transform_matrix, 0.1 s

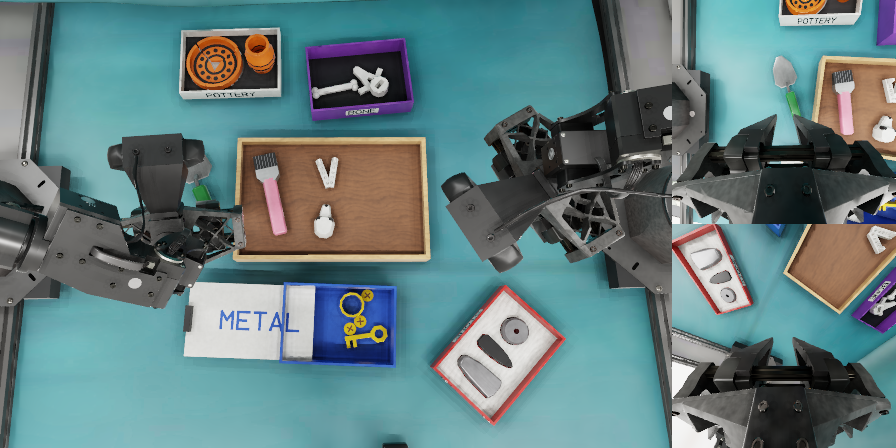R -2 -215 151, -1 0 -100, 87 49 -1, 32. L 9 190 69, 47 16 -87, 10 -99 -12, 27. Camera -128 -3 673, 20 0 -98, -2 -100 0
right matrix: -0.490 0.872 -0.011 -0.002 0.872 0.490 -0.002 -0.215 0.004 -0.011 -1.000 0.151; gripper: 0.032
left matrix: 0.877 0.104 0.469 0.009 0.033 -0.987 0.157 0.190 0.479 -0.122 -0.869 0.069; gripper: 0.027

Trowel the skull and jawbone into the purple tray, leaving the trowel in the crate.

right matrix: -0.490 0.872 -0.011 -0.002 0.872 0.490 0.000 -0.215 0.006 -0.010 -1.000 0.151
left matrix: 0.845 0.199 0.496 0.022 0.124 -0.976 0.181 0.188 0.520 -0.091 -0.850 0.067; gripper: 0.028
